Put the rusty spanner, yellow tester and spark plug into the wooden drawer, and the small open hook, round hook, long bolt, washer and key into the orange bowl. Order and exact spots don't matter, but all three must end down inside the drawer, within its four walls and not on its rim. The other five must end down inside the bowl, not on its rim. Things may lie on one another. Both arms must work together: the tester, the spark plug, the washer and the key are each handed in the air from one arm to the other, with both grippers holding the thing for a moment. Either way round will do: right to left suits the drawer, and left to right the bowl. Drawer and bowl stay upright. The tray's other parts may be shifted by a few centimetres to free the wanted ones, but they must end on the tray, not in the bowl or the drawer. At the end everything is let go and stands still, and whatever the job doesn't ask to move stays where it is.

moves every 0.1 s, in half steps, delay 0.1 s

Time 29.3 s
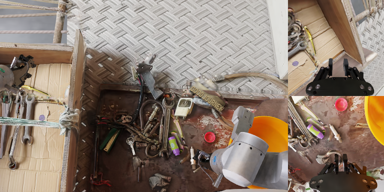C572 R542723274489599509586514450009e626643250 L428707335509587548548454575023e404652226

R575480529510474504492 L543462486512524499500e499502476
R565488523508478504492 L537472488510520498500e505510482
R567490525508480504492 L542480490508518496500
R571492527508476504492 L547484486504522496500
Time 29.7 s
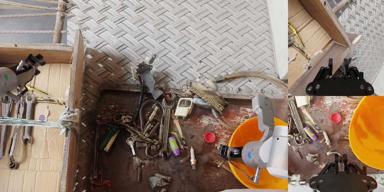C572 R557718279481597511594522473009e638629239 L439697333520581555559445559023e402651221

R571496527508478504492 L545486488504522496500
R569494525508480504492 L547492486502524496500e510512500
R573494525508478504492 L555498483500526496500e514518505
R569494525508478504492 L553496487500522494500
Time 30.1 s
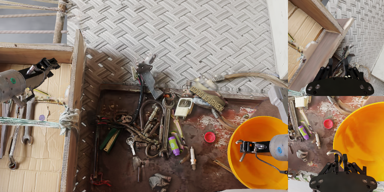C572 R570717283474596513596527492009e643620231 L449695330531579552567442547023e403651221

R569502525506480502492 L559498485500526492500
R569510525506478500492 L567500483498532492500
R553510520504484500492 L547500488498524496500
R537528512500490494492 L548498490500524496500e519518517
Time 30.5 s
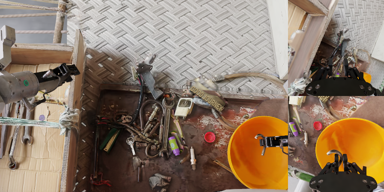C572 R582718287471595512595528509009e645616227 L461694326545578544572439534023e404653224

R528550509498492490492 L563500483500530492500e523522523
R516544503498492492492 L553500487498522492500
R504550496496498490492e489538519 L542498492498518496500
R498564494493500486492e481552527 L545500488500522496500
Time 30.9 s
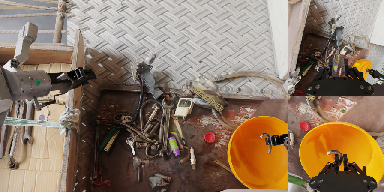C572 R588726290476597510597522514009e644619230 L472694323555576534574437521023e407655228

R489576488489500484492 L551500488500524494500
R494550494494500490492 L534500492500514496500
R492538494496500494492 L542498490500518496500e499492528
R500540496496502492492 L557500483498528494500e502488540
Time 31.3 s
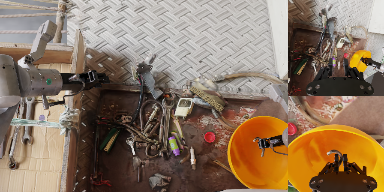C572 R587737289484599506598515513009e640627235 L479694321561575527575435512023e409656232

R494534494496500494492 L545500488498524496500
R496516496 L533502482496524494500
R498506498 L527506473492526494500
L515506483494518496500e485472527
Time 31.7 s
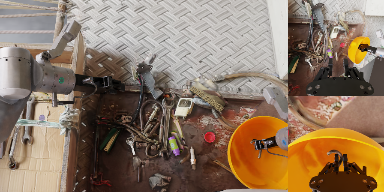C572 R587742288489599504599511512009e638631238 L489695317568572513573432500023e410655238

L498506490496508498500e473462517
L477510489494504502500
L477508489494502502500
L484506491496502500500
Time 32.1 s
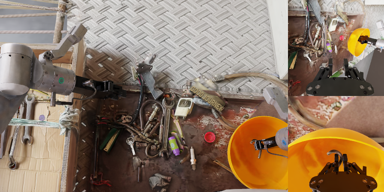C572 R587743288489599504599511512009e638631238 L489696313570571503571430497023e407649242

L486508491496502500500e480470505
L488508491496502500500e476464507
L480508495496502502500
L486504495
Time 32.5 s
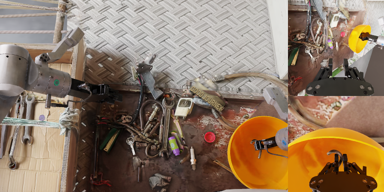C572 R587743288489599504599511512009e638631238 L487697311571571500571429498023e403645242

L494502496
L498502498e492486504
Le494486506
L496502500
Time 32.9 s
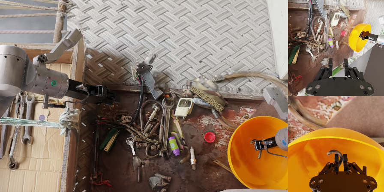C572 R587743288489599504599511512009e638631238 L486697310571570499570429499023e402643242

hold
hold
hold
R500500500500500500527
R500500500500500500527
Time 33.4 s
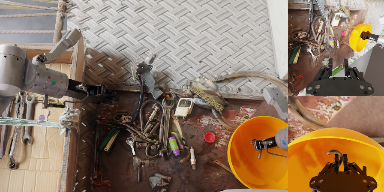C572 R587743288489599504599511512009e638631238 L486697310571571499571429498023e402643243

R500500500500500500521
hold
hold
hold
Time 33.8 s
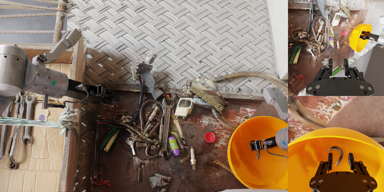C572 R587743288489599504599511512034e638631238 L486697310571571499571429498023e402643243

hold
R498474500502500508500
R496448498505498516500
R498418502509498522500
R494400502511498528500
R484406499509498522500
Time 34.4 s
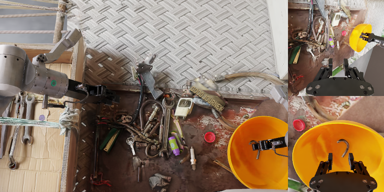C572 R585734287478597506597521514034e642625233 L486697310571571499571429498023e402643242

R472422495507500514500
R446450493502500506500
R438472493500502496500
R440484493
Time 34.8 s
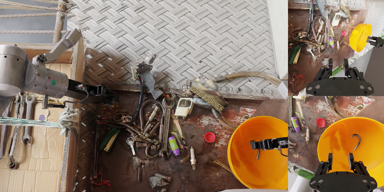C572 R578718286468594510594530515034e644618227 L486697310571571499571429498023e402643242

R438492493498500496500
R436498491496502490500
R419498488498502490500
R421502486498502490500e464562546
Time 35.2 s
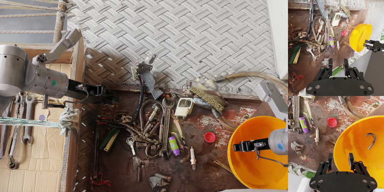C572 R567718284473596508596526512034e642623233 L486697310571571499571429498023e402643242

R421502484496500490500e456566548
R421502484494500490500
R425516487496502490500
R431532489495502488500
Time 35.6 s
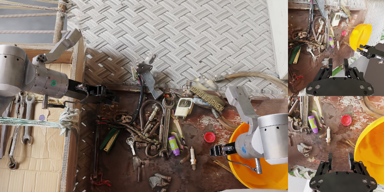C572 R551719281484598506598516509034e633637244 L486697310571571499571429498023e402643242

R451530488496502490500
R466538492496502492500e458520540
R482548495496502490500e462512538
R486544501496500490500
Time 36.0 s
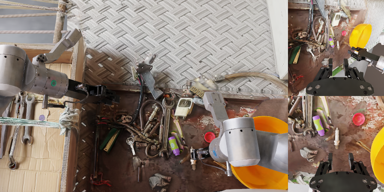C572 R542727279491600503599509506034e623645252 L486697310571571499571429498023e402643242

R488536501498500492500
R492524500
R496520496498502496500e485496519
R498520500e485492523
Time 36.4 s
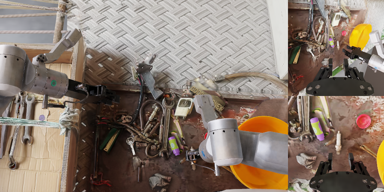C572 R540734279496600501600504506034e617647256 L486697310571571499571429498023e402643242

R498516504500500496500
R498514502
R496512500498500496500
R498514500e487496517
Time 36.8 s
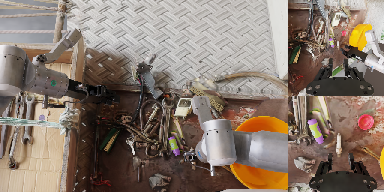C572 R540737279498600501600502505034e615647259 L486697310571571499571429498023e402643242

R496514498e487492519
R500508504500500498500
hold
hold
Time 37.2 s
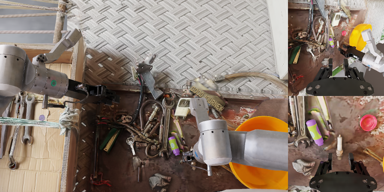C572 R539740279499600500600501505034e613646261 L486697310571571499571429498023e402643242

hold
hold
R500502498500500498492
R500506494500500498492
R500510492500500500495
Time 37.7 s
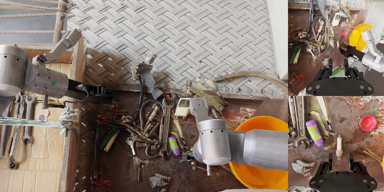C572 R539740279500600500600500505030e612646262 L486697310571571499571429498023e402643242

R500514492
R500512494
R500512496e494494510
R500514498e494492510
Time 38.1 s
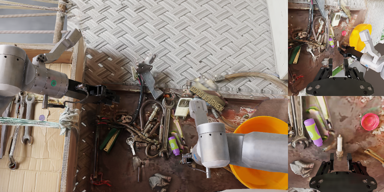C572 R539742278500600500600500505027e612647261 L486697310571571499571429498023e402643242

R502512502
R500512502
R498514502
R498512498
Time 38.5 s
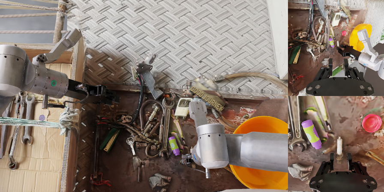C572 R539744278500600500600500505027e611646263 L486697310571571499571429498023e402643242

R500512496
R500516498
R500512498
R500508498
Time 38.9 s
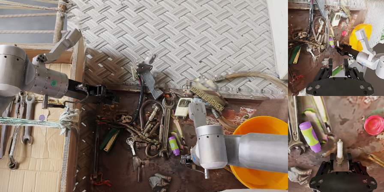C572 R539747278500600500600500505027e610647262 L486697310571571499571429498023e402643242

R498508498
R500508498
R500506498
R500506498
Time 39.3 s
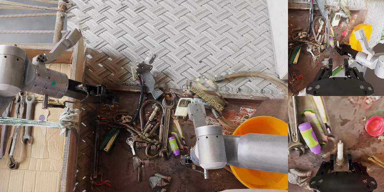C572 R539748278500600500600500505026e610648262 L486697310571571499571429498023e402643243

R500500500
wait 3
R500502500500500500474 L500500500498500500510
R500502500500500500474 L500500500498500500510
R500502498500500500485 L498500502500500500506
R500504498500500500485 Le488476509
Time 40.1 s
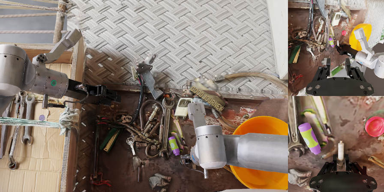C572 R539748278500600500600500505015e610648262 L486697310571571499571429499032e402642243

R500504498500500500485 Le488476509
L494498504
R498480498500500510490
R498458498499502520490
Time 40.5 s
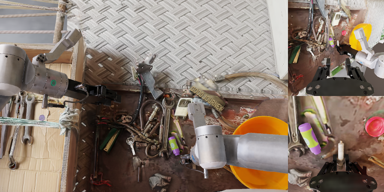C572 R539748278499600500600501505015e611647262 L486697310571570499570429499032e401639244

R494438510499504526490
R489430521501504530490 Le492480508
R491446518501502524490 Le490476508
R483456525501502522490 L496500502
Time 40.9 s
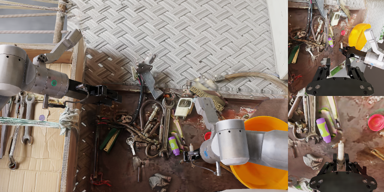C572 R537738279482598499598518504016e619642259 L486697310571570498570429499032e400638244

R468452534501502528490e521496479
R474456535501502524490e515502479
R473458531499504524490
R466452534499504528490 Le494482506
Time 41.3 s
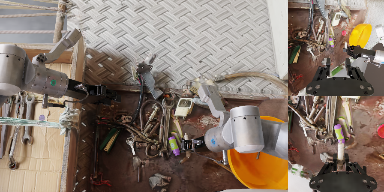C572 R532728284466594500594534503016e624640255 L486697310571571499571429499032e400637245

R474460533501504522490 Le492478508
R474460535501504522490 L504500502
R466452540499502528490 L516498501
R474460537501502524490e499512488 L518500499
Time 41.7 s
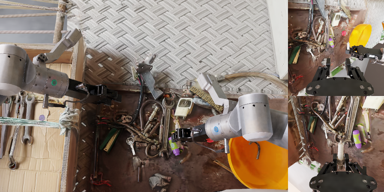C572 R524719291447585500585553501016e625639254 L486697310571571499571429499032e399634246

R476466535501504520490e497518488 L540500500500502496500
R469466529499504524490 L564502501
R466460534499502526490 L576502500500500494500e525516531
R475470529499502520490 L576508498500502494500e527518529
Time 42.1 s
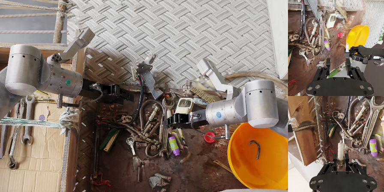C572 R518711298433574501574567499016e625641253 L496698311572569499569428499032e402637250

R481478521501502514490 L570514499
R487484515500500510490e492518494 L562514501500500496500
R490490508e492520492 L540508500
R494496504 L528516497
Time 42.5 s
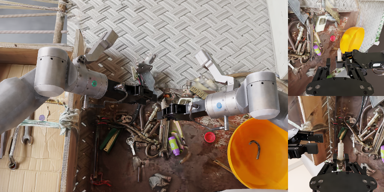C572 R514706302426568501568574499016e623643253 L508700311574567499567426499032e407641255

L524522499
L526520495
L522516497
L516512497
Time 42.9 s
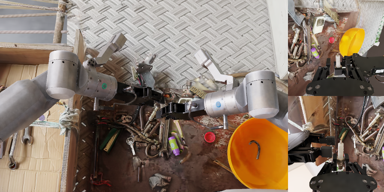C572 R514706302426567501567574499016e623644253 L513703311574567499567426499032e410643256

Re498512490 L512512497e514520497
Re497514488 L512512497e514520495
L514512497
L512510497
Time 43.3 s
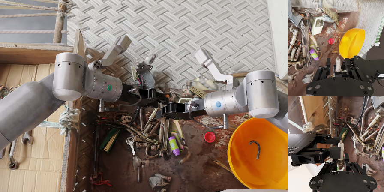C572 R514706302426567501567574499016e622645252 L515705311574567499567426499032e413646256

L510510500
L506506498
L504502498
hold
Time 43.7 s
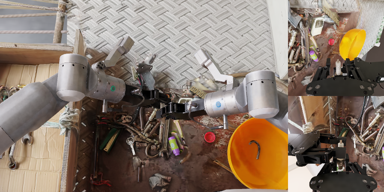C572 R514706302426567501567574499016e622646252 L517706311574567499567426499032e414647256

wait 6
L500502500500500500467
L500502500500500500467
L500500500500500500479
L500500500500500500488
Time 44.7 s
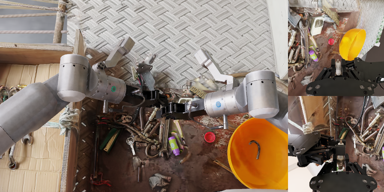C572 R514706302426567501567574499016e622646252 L517707311574567499567426499013e414647256

L500500500500500500488
L500500500500500500488
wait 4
R500500500500500500520
R500500500500500500520
R500500500500500500517
hold
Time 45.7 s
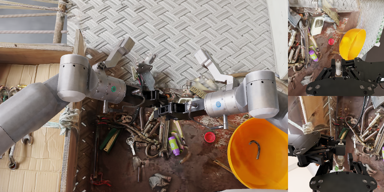C572 R514706302426567501567574499032e622646252 L517707311574567499567426499013e414647256

hold
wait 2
R508494500 L498498500
R516486499 L496496502
R528476501 L476476505502488504490
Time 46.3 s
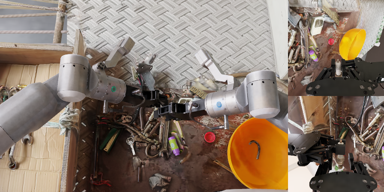C572 R514706302426567501567574499034e622645252 L517707311574567499567426499013e414647256

R536470502500502498500 L456454510502478506490
R530476505 L462462506502482506490
R516494505500504494500e504504490 L454472510502480506490e470492465
R504504506498506492500e494514494 L442470511500474506490e468490455
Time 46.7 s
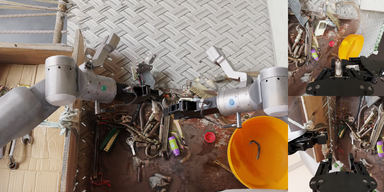C572 R520702302427569502569573498034e626642250 L510700312571570509569428507013e407643252

R498506500496506494500 L442476511500476506490
R494512502498506490500 L441488513502478508490
R490518504497506488500 L433496517502476508490
R486518503495506488500 L431498515500476508490
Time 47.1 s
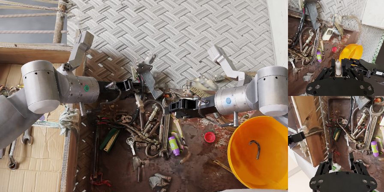C572 R521704304433574504574567493034e625644250 L499696315565573522570431519013e401640244

R490520504495508488500 L431498515500476508490e480490459
R490522506495508488500e472530503 L429500517502474508490e482494459
R490522504495506488500e470534499 L433502515502474506490
R486520503495508488500 L433502513500476506490
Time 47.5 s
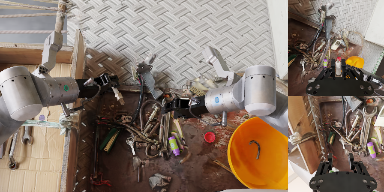C572 R519709305440580505579560487034e620648252 L485695319556575534569435531013e397637237

R488522505497508488500 L429500517500476508490
R488522505497506488500 L431500517502476508490
R490522506495506486500e466528504 L433500517502476508490e491494470
R490522506495508486500e462530502 L431500515500474508490e493498470
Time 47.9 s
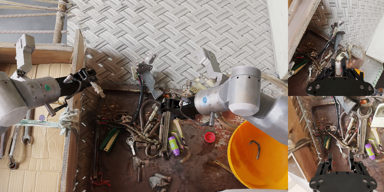C572 R518714306449586506584551481034e615652254 L471695323545578544566438542013e393632232

R486520503496508490500 L435502513500476506490
R490522504497508488500 L433502513500476506490
R490524504497508488500 L429498517502474508490
R488520505495506488500 L431498517502476508490e497500482
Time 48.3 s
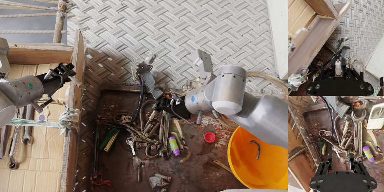C572 R516718307457590507587543474034e608656255 L457695327533579552560440554013e392630228

R490522506495508486500 L433504517500476506490e501512482
R488524509497508484500 L431512515496474506490
R490520504497506488500 L444512511496480506490
R488522505495508488500 L451520512494480506490
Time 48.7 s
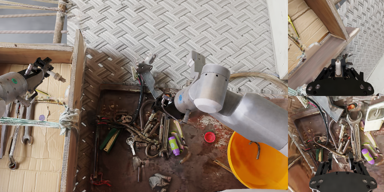C572 R514723308467594506589533468034e601657258 L443696330519581556553444564013e392631225

R490530508495510482500 L444536511490476508490e522554501
R486532509495510480500 L458552510486480507490e534574506
R486530509495510482500 L476568501482484503490
R490518504497506488500 L490546500486490503490
